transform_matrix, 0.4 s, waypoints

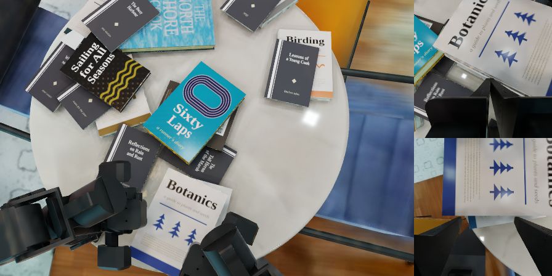R 69 -41 119, -2 40 -92, 100 2 -1, 80. L 86 119 120, 26 -41 -87, -88 -48 -3, 0. Camera 154 5 771, 19 9 -98, 44 -90 0
right matrix: -0.018 1.000 -0.020 0.069 0.917 0.025 0.397 -0.041 0.397 -0.011 -0.918 0.119; gripper: 0.080
left matrix: 0.409 -0.876 0.255 0.086 -0.773 -0.481 -0.413 0.119 0.485 -0.029 -0.874 0.120; gripper: 0.000

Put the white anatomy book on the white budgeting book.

right matrix: -0.015 1.000 -0.024 0.068 0.910 0.023 0.415 -0.042 0.415 -0.015 -0.910 0.109
left matrix: 0.397 -0.882 0.252 0.085 -0.774 -0.470 -0.425 0.120 0.493 -0.026 -0.869 0.109
